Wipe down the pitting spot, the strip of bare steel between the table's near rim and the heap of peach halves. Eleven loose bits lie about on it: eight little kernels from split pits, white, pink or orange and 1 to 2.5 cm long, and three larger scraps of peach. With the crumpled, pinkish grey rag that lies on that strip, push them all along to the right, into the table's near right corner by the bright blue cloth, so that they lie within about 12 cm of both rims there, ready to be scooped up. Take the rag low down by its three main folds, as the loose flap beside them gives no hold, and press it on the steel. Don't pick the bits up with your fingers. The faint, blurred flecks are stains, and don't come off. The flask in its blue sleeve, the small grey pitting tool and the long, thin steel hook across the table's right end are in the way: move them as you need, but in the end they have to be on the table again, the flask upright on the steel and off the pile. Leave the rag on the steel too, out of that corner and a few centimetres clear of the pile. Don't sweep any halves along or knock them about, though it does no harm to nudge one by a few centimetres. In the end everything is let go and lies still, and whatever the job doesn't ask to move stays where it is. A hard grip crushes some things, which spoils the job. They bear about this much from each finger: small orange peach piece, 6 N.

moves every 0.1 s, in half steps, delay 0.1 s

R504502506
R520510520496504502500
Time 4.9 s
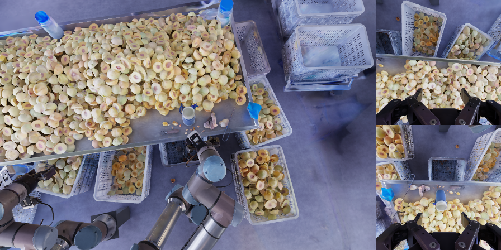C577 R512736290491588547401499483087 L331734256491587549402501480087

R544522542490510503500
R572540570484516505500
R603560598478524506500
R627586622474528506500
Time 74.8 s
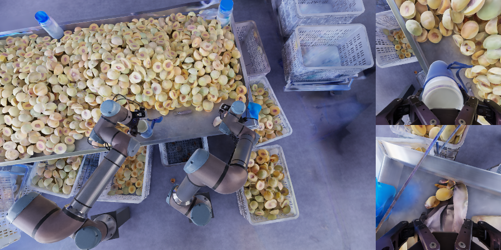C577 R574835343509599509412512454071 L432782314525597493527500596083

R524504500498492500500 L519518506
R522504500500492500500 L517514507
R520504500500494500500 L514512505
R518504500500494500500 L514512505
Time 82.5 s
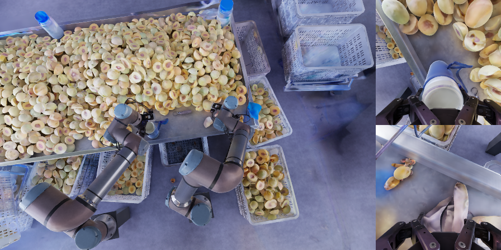C577 R556836342500600499416499446078 L438802316525597493528500596083

R494496499
R496496498
R496496500
R498496500
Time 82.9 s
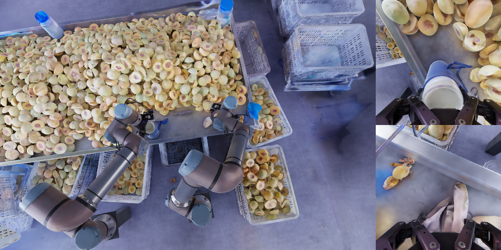C577 R556836342500600499416499446078 L438802316525597493528500596083

hold
hold
hold
hold
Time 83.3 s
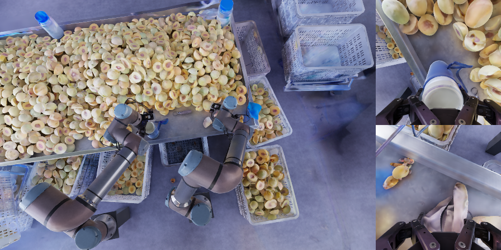C577 R556835342500600500416500446078 L438802316525597493528500596083

hold
hold
hold
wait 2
R500502500500502500510 L500500500500500500514
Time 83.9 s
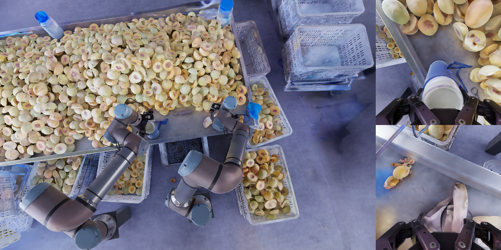C577 R556835342500600500416500446078 L438802316525597493528500596083

R500502500500502500510 L500500500500500500505
R500502500500502500510 L500500500500500500505
R500502500500500500510 L500500500500500500505
L500500500500500500505
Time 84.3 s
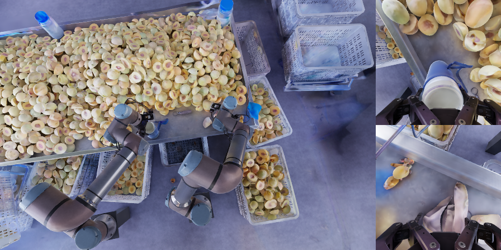C577 R556835342500600500415500447087 L438802316525597493528500596087

hold
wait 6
R500488500 L500488500
R500476500 L500476500
R502464498 L500464500
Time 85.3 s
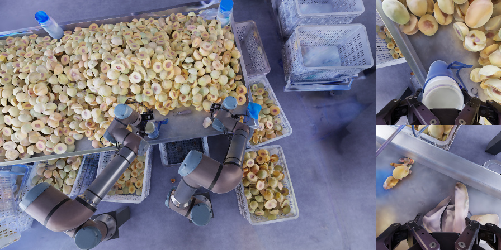C577 R555835342500600500416500446087 L437802316525597492528500596087

R502452500 L500456500
R504448500 L500452500
R504448500 L500450500
R504446500 L500448500
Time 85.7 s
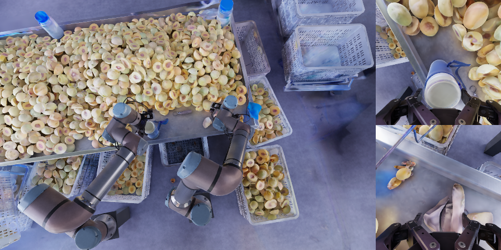C577 R555830342500600500416500446087 L437797316525597492528500596087

R504454500 L500458500
R506456498 L496458500
R508456495 L492458501
R509454491 L488456499
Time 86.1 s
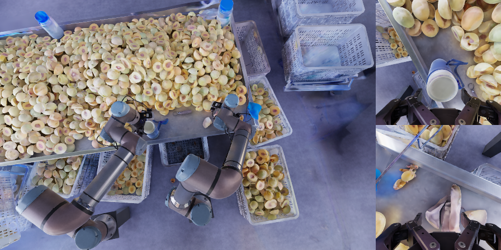C577 R556825342500600500416500446087 L437792316525597492528500596087

R509452491 L486454499
R511450489 L484452499
R511448489 L484452499
R511448489 L484450499
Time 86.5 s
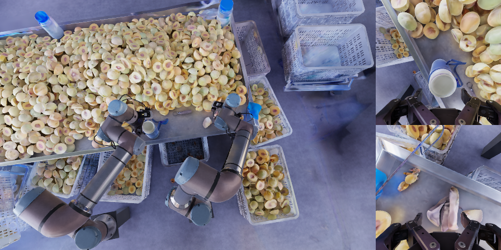C577 R557820340500600500416500446087 L435786316524597492528500596087

R509456491 L488458499
R507468493 L492470499
R506478498 L494482501
R504486498 L498490500
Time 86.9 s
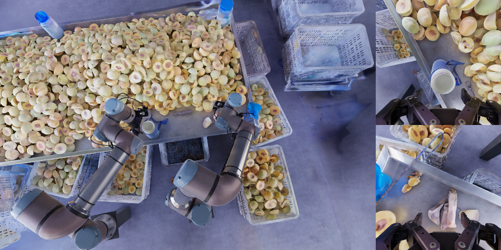C577 R558816339500600500416500446087 L434782316524597493528500596087

R504490500 L498494500
R502494500
R502494502
R502496502
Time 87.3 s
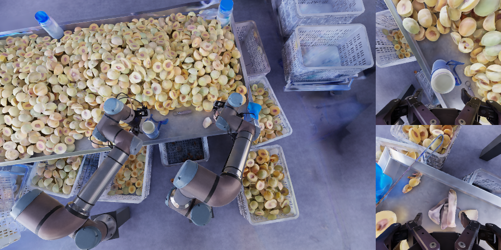C577 R558815339500600500416500446087 L434781316525597493528500596087

R502496502
hold
hold
hold
